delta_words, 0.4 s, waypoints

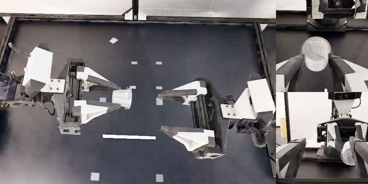R 50 440 176, -95 -31 -4, -4 0 100, 58. L -47 476 222, 99 17 2, 2 0 -100, 31. Camera 697, 0 90 44, 100 0 0

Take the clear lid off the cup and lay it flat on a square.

R left 24 down 5 away 15 cw 2 tipleft 4 open 1 L left 8 up 12 near 18 cw 2 tipright 7 close 10
